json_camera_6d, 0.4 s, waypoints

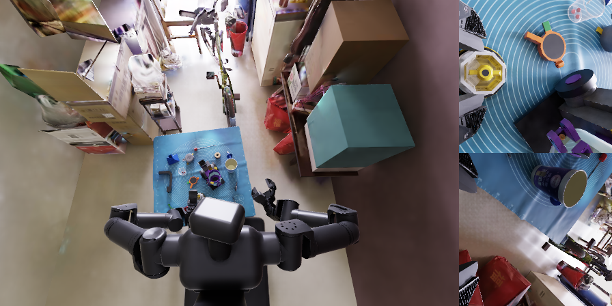R 191 186 1218, -18 -57 80, 74 -62 -27, 82. L -203 302 1272, 0 -16 99, 100 -2 0, 52. Camera 1341, -1 -35 -94
{"right": {"position": [0.191, 0.186, 1.218], "rotation": [-0.647, -0.540, -0.538, 0.740, -0.615, -0.273], "gripper": 0.082}, "left": {"position": [-0.203, 0.302, 1.272], "rotation": [-0.020, -0.986, -0.164, 1.000, -0.019, -0.005], "gripper": 0.052}}

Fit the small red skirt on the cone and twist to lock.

{"right": {"position": [0.191, 0.186, 1.219], "rotation": [-0.647, -0.540, -0.538, 0.740, -0.615, -0.272], "gripper": 0.082}, "left": {"position": [-0.209, 0.316, 1.221], "rotation": [0.029, -0.980, -0.199, 0.999, 0.036, -0.029], "gripper": 0.053}}
